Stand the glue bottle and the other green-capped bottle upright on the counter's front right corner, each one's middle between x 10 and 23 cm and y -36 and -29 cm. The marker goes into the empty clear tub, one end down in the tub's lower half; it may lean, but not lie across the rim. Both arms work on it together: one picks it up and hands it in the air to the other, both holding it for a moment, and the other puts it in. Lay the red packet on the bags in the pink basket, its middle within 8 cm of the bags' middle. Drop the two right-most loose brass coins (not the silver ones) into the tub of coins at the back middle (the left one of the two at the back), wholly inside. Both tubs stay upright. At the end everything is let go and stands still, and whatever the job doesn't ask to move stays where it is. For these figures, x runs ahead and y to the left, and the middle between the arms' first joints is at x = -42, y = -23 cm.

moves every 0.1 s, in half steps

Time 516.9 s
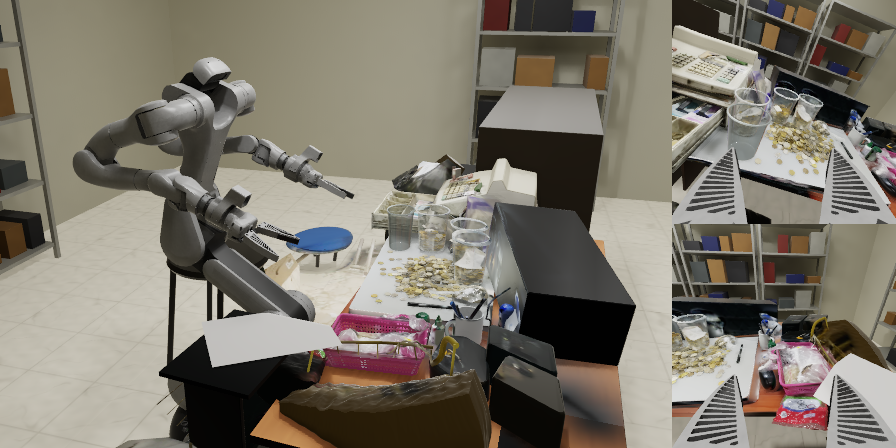C520 R468661634587537467465499406119e324620710 L511662757586538467478470407119e353616800

R518506504501500502460
R537512508501498502460
R578522514501496504460
R609536520502494506460
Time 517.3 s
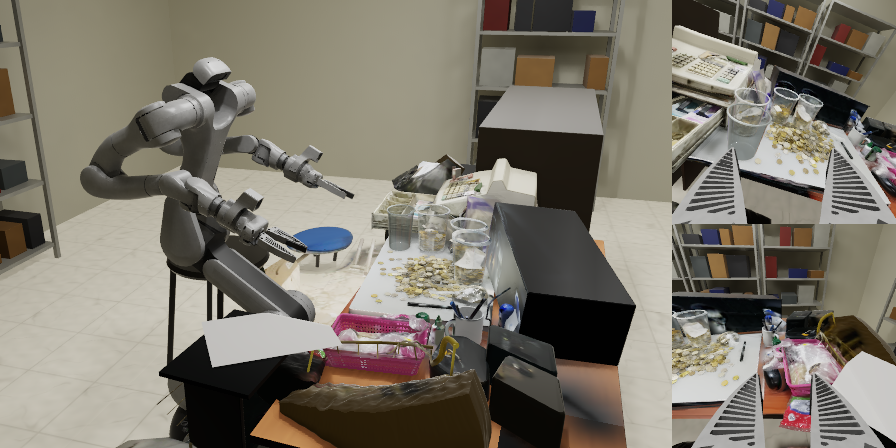C520 R478666637586540469467499406053e331631706 L511662757586538467478470407119e353616800

R632536522500494506463
R638534522500494506487
R642532521500494506500
R641532519500494506500
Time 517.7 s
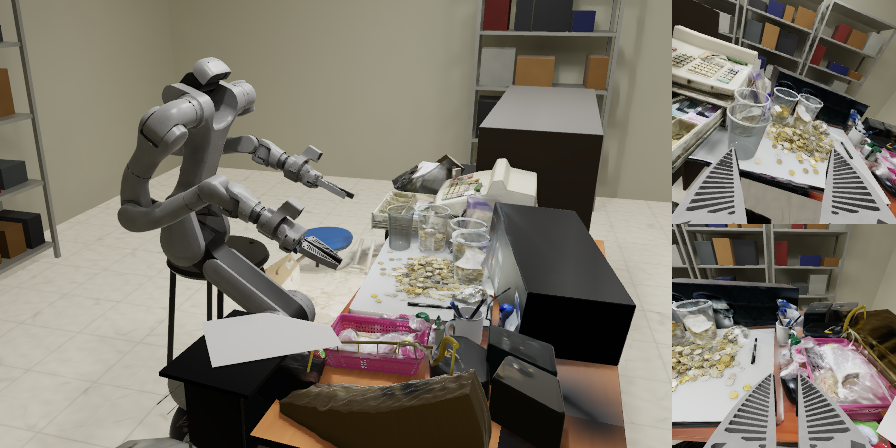C520 R504675643585546474471499404028e358652696 L511662757586538467478470407119e353616800

R641534519503494508500
R639536520503494508500
R640534521502494506500
R640534521500494506500
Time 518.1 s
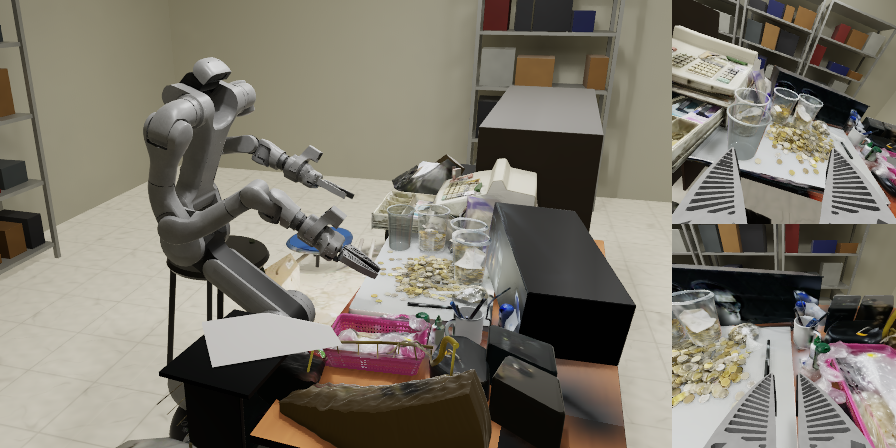C520 R528684648583551479475500403028e382658692 L511662757586538467478470407119e353616800

R637540520501494508500
R635544521503494508500
R611558513502494506500
R585572505504494505500
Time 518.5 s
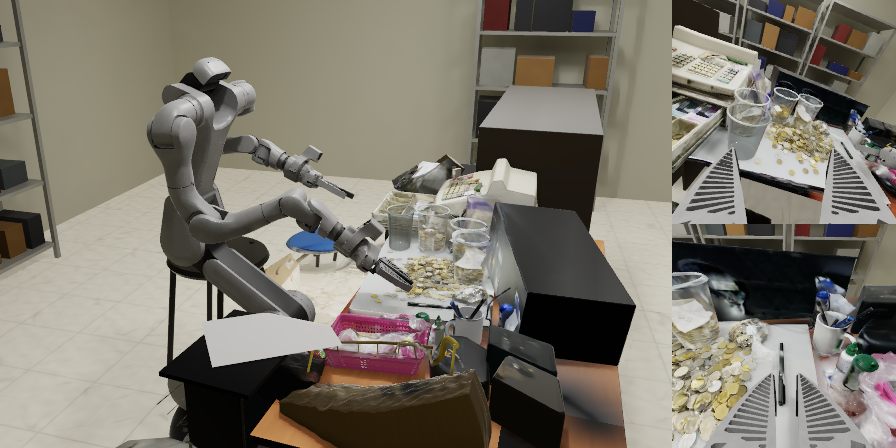C520 R554698651580557483480499402028e406655688 L511662757586538467478470407119e353616800

R551558500
R530536495501498502500
R515516499
R508502497
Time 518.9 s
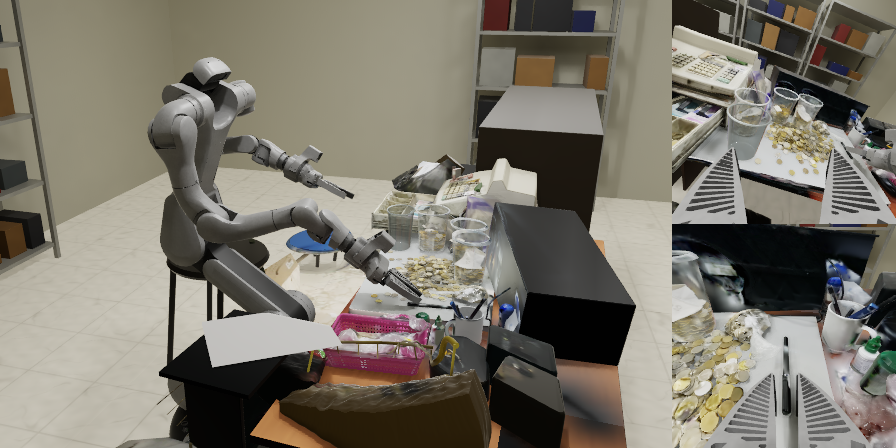C520 R559705651579559485482500402028e412654686 L511662757586538467478470407119e353616800

R503496497
R503498497
hold
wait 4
R500506500
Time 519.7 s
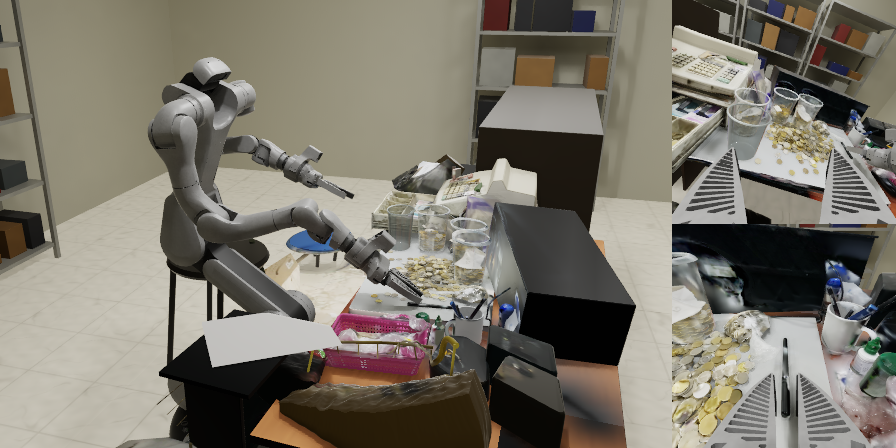C520 R559705651580559485482500402028e412654686 L511662757586538467478470407119e353616800

R498510501
R497516499500502500500
R496522499
R496522501
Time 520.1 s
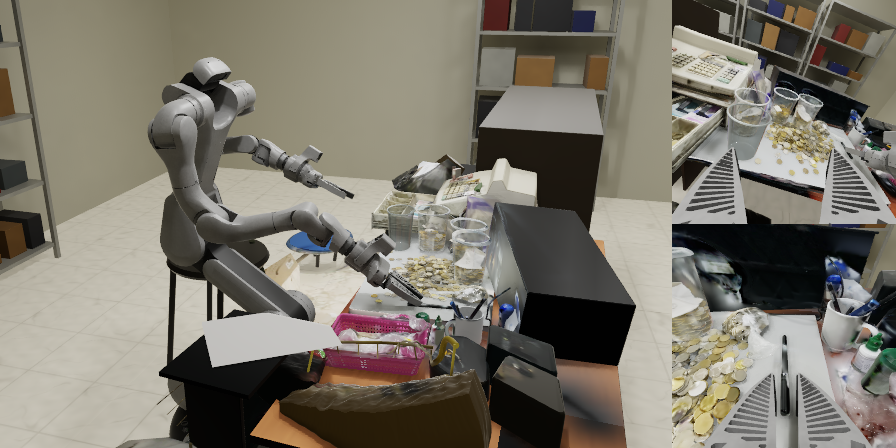C520 R559707651580558485481500402028e412654686 L511662757586538467478470407119e353616800

R498518501
R498514501
R498512501
R496510501e497504491
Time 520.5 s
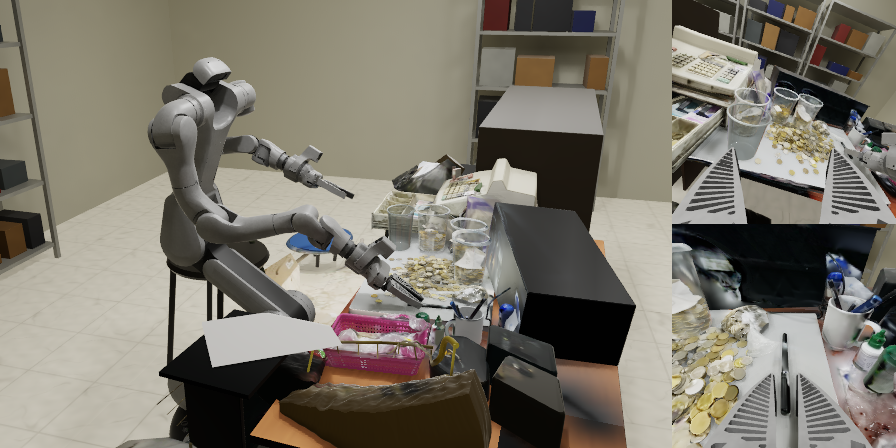C520 R560709651580558485481500402028e411654686 L511662757586538467478470407119e353616800

R494510500e497504491
R494510500
R494510500
R494510500
R494510500
R494510500
R494510500
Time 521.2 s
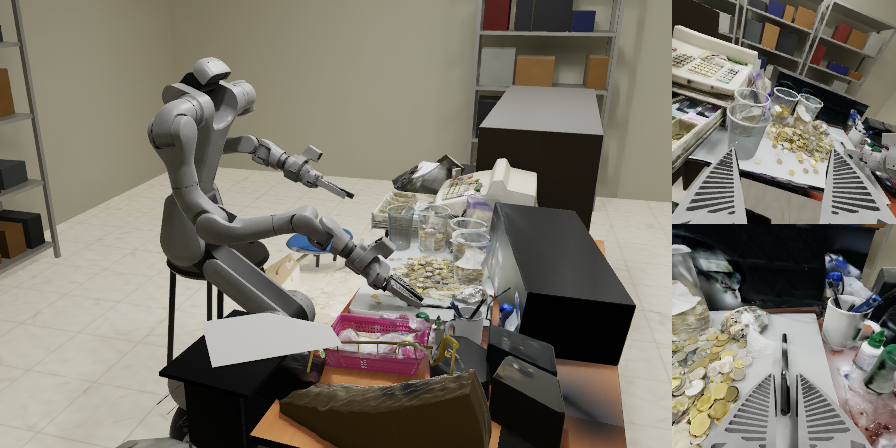C520 R560709651580558485481501402027e411654685 L511662757586538467478470407119e353616800

R494506502499500503473 L500500500500500500460
R494504502499500503473 L500500500500500500460
R495504504501500502490 L500500500500500500460e505496526
R495504504501500502490 L500500500500500500476e505496526
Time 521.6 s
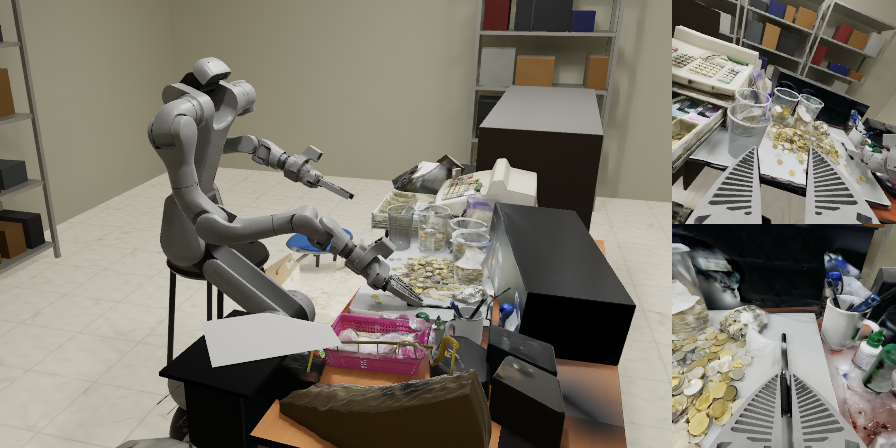C520 R560709650580558484481500402011e410655684 L511662757587538467478470407058e355617802

R495490504499496498490 L508498482494506500486
R497478503497492492490 L521494469487508500500
R491446512493482481490 L544486435474518503500e574588535
R487414522490474472490 L561480405463528503500e615620541
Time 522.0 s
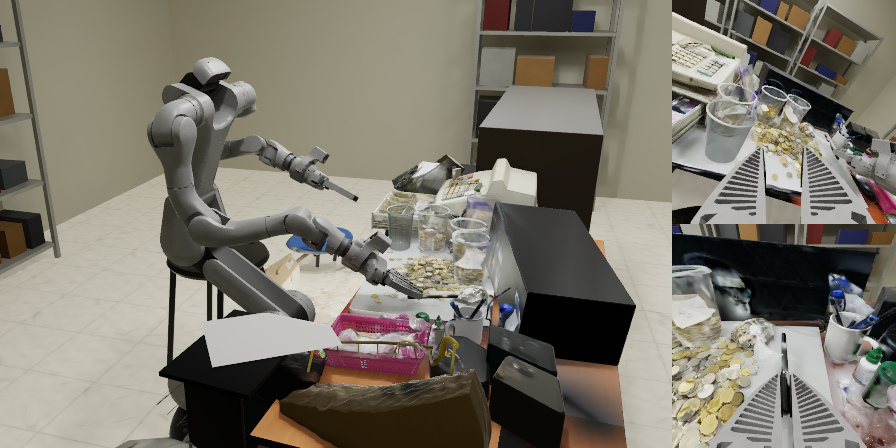C520 R559700652586549490489499401011e404657681 L516661748582534454470457415050e364628805

R464410543486470467490 L576472387460534500500
R447418566485468465490 L581468383458536501500
R436428581487466464490 L584466384456536501500
R433430584487466464490 L584466386456534501500
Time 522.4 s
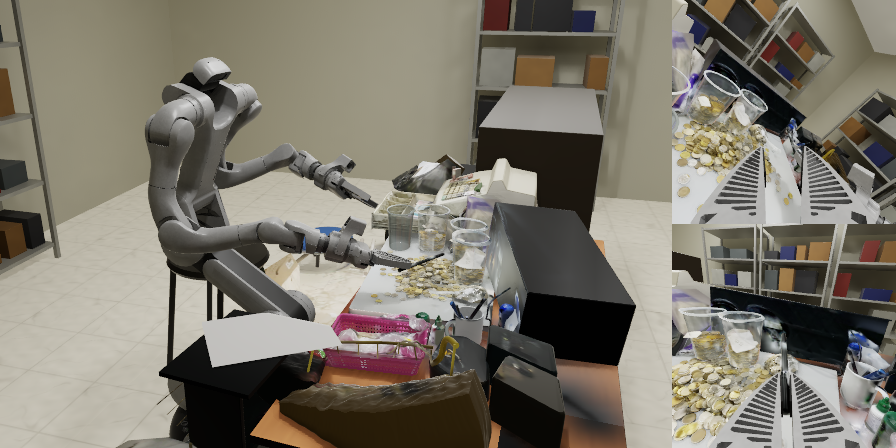C520 R551681664597525508510490401011e384660674 L530656725566516427453433443050e393650805

R430430589488466466490 L584468393458532502500
R431430591488466466490 L581468394458532502500
R440438579488470468490 L568474413468524501500
R446448569490474472490 L561478433480514499500
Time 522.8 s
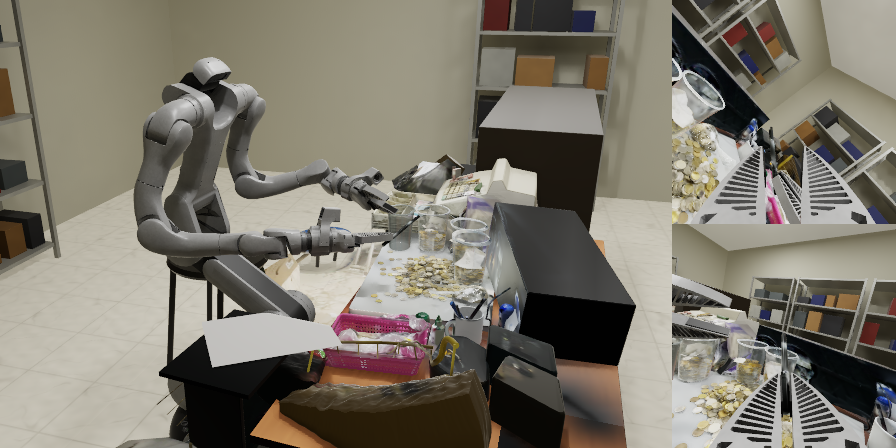C520 R539666679596502528528477407011e372659669 L543651704550496413446420473050e420658800

R463468550493482481490 L552484443491506499500
R476484534496488489490 L547492449
R488496519497494497490 L539494460
R495504510 L532496471
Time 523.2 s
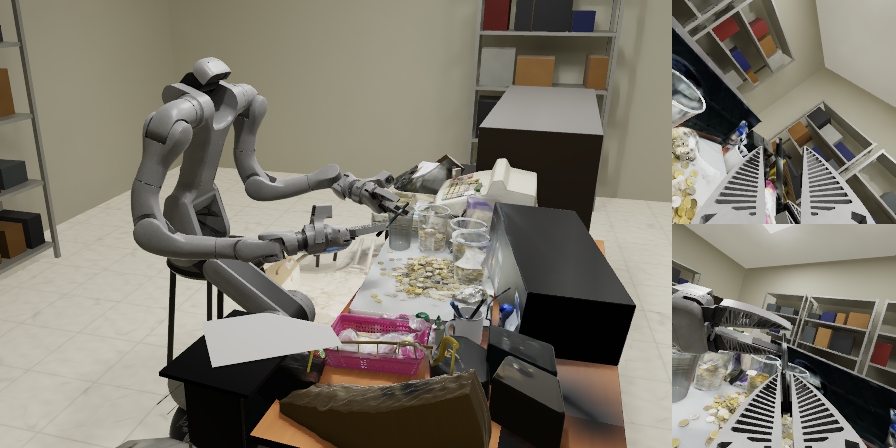C520 R535662684594496534532472409011e370658667 L549649693547493412445419477050e430659795

R496506508 L522500490
R498506507 L514502503
R498506507 L511506507
R498506507 L509508507
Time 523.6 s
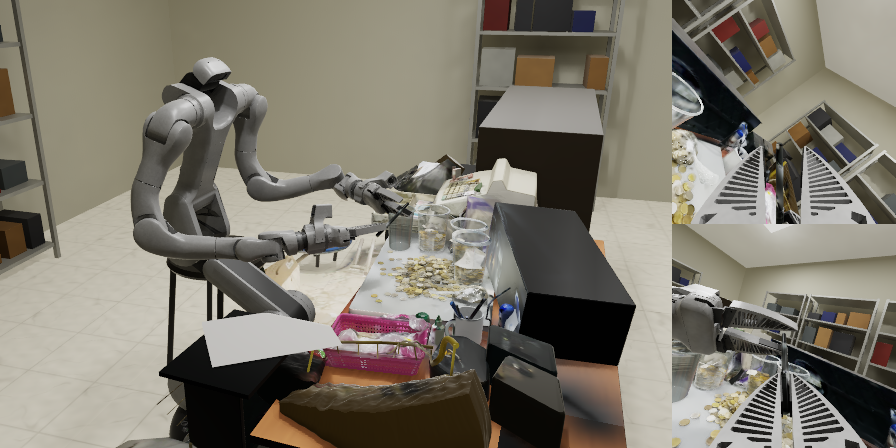C520 R535662685594496535532472410011e370658667 L551649691548493413446420476050e432659794

R498504507 L506504506
R499502504 L503502503
hold
hold
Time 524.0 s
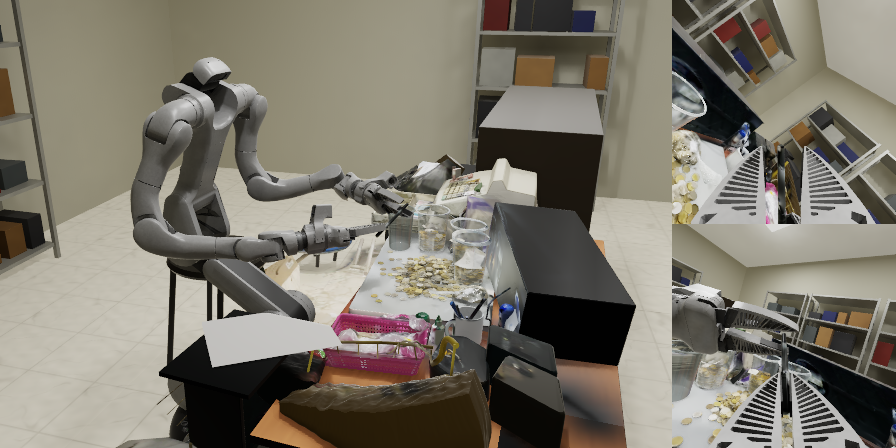C520 R535662685594497535533472410011e370658667 L552650692548494413446420475050e432659794

hold
L503500501500500500460
L503504501500500500460
L503504501500500500471
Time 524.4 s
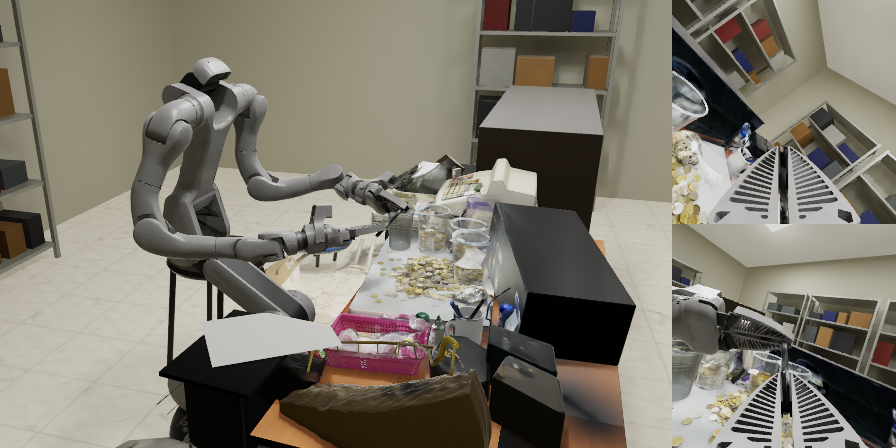C520 R535662685594497535533472410011e370658667 L552650692549494413446420475009e432659795

L500502500500500500492
L500500500500500500493
L500500500500500500493
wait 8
R497500499502500499540
R497500499502500499540
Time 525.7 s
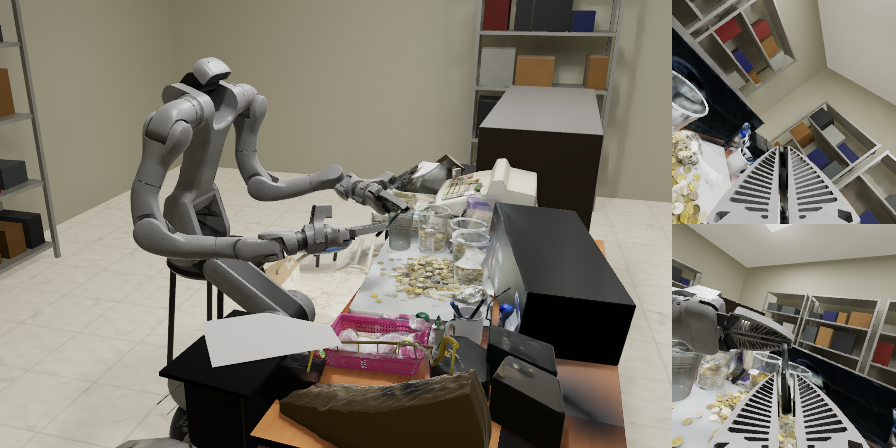C520 R534662686594496535533472410032e369658667 L552650692548494413446420475008e432658795

R482506492501504504530 L502494516505500496493
R469510484503510508506 L503488531512500491493
R477526449507520519500 L504474564523500481493
R490540419510528528500 L506466593533500475493
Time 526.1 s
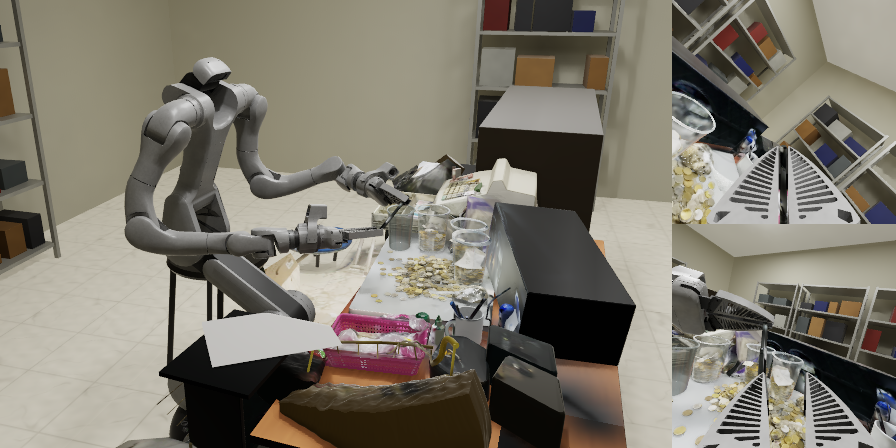C520 R531665678597504525526478406049e364657669 L554646702549499413439428467008e433656802

R519542395514532531500 L507464612540500470493
R544542386514530531500 L504464618543500467493
R559534381513530529500 L507476623545500466493
R563528379512532528500 L505488626546502468493
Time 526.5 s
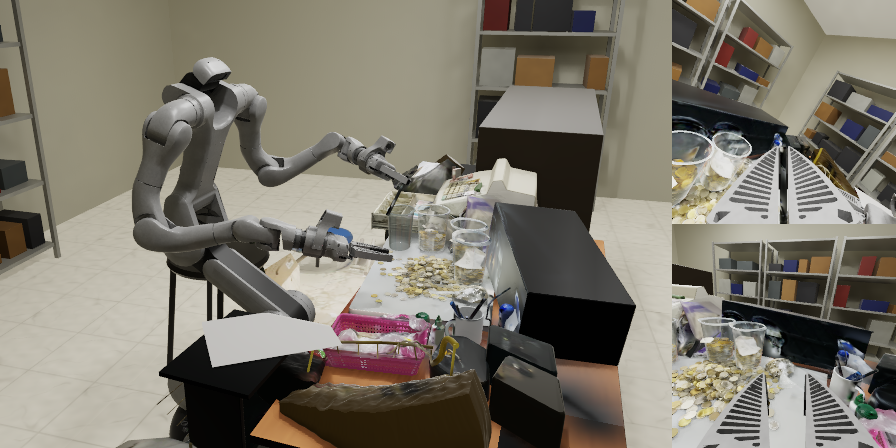C520 R539675656597525505507491401049e373659671 L556638728551512415426456449008e434647821

R563526379512532528500 L509498629544500469493
R563528379512532528500 L510506628543500467493
R561530382512532528500 L507512612538500471493
R562532384514532527500 L505514602536500476493
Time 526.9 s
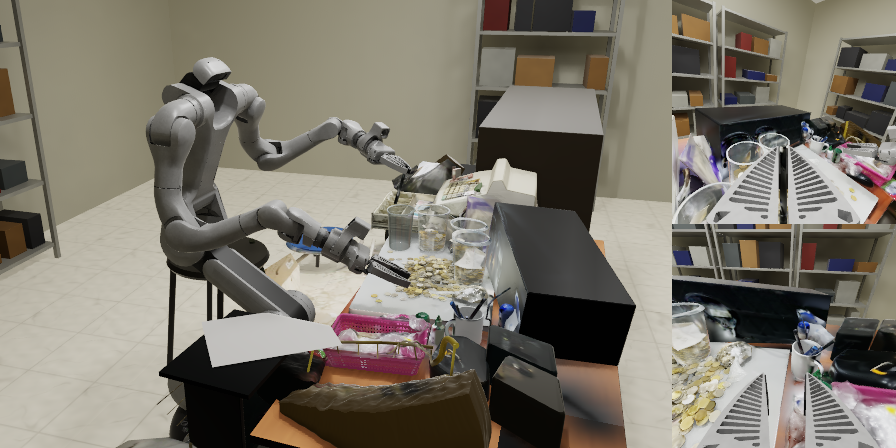C520 R550684631588545486485498401049e397659671 L559638753556523421420490440008e430635836

R552538398511526524500 L502512570524500485493
R542544417507518519500 L501510542516500490493
R526536442505512513500 L501508519508500497493
R515524460503508508500 L500506506
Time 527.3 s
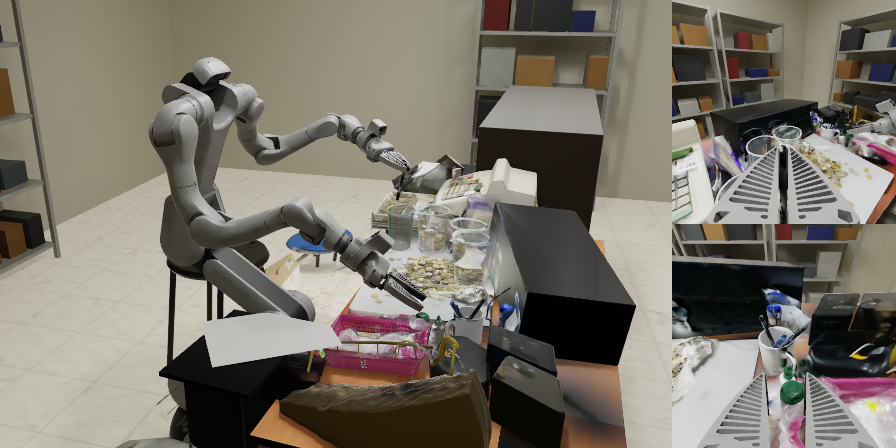C520 R556692617580556479474501403049e414654669 L560638761558527423420500440008e428631840

R507510478 L498504501
R502502489 L498504501
R501498491 L498504501
R499498492
R499496492
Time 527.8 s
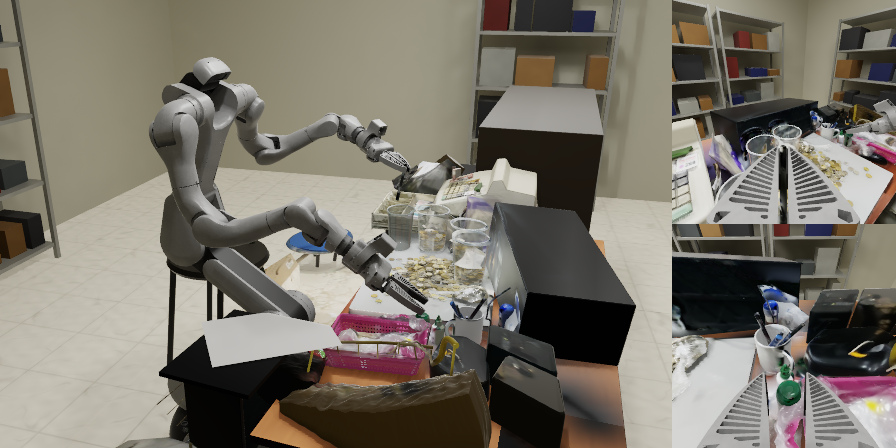C520 R557693616579557478473501404049e416653668 L559639761558528423420500440008e428631840

R499496492
R501498496
R501498497
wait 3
R503506497 L500514500
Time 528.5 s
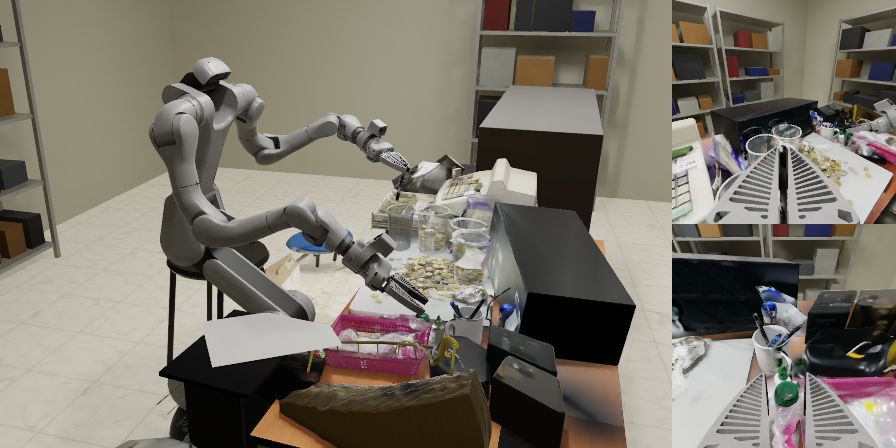C520 R557693615579557478473500404049e416653668 L559639761558528423420500440008e427631840

R505512496 L500530500
R507524495 L500564500
R509532497 L500588500
R508528499 L501604502
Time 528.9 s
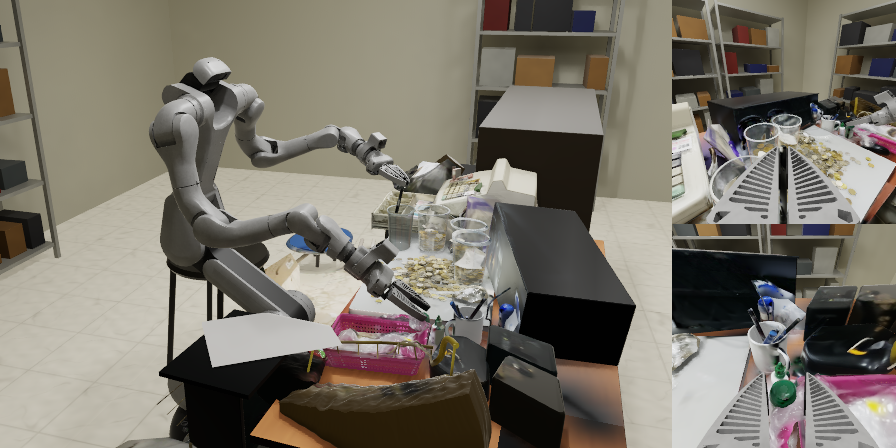C520 R558698613579557477472500404049e417653668 L559653761557528423420500440008e426633838

R506518504 L501608502
R505508507 L501598502
R503504508 L501586502
R503502508 L503558501
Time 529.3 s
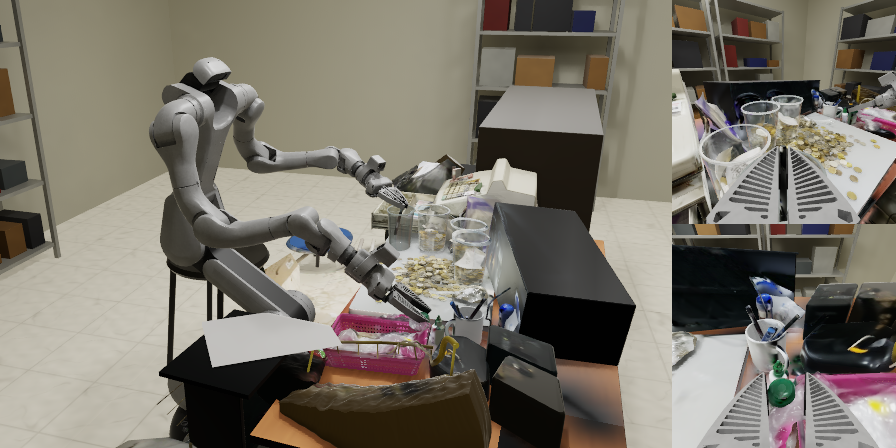C520 R559699613579557477472500404049e417653668 L559673761557529423420500440008e425637835

R502502510 L504534499
R501502508 L504512499
R500502506
R501502504
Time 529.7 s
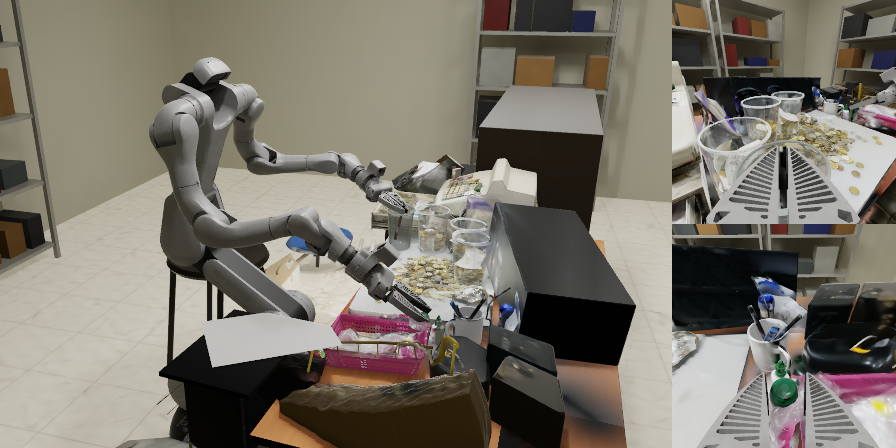C520 R559699614579557478472500404049e417653668 L559676761558528423420499440008e425638834

hold
hold
hold
hold
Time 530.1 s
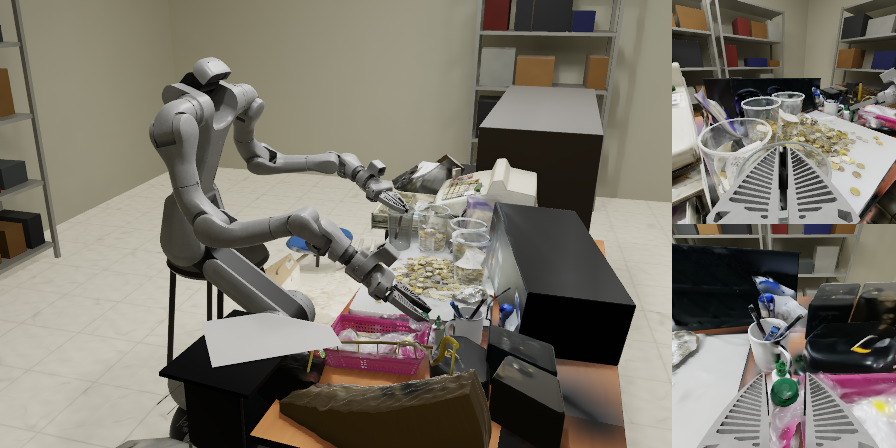C520 R559699614579557478473500404049e417653668 L559676761558528423420500440008e425638834

hold
R500500500500500500479 L499500498500500500514
R500500500500500500479 L500498500500500500514
R500500500500500500491 L497478503503504501512
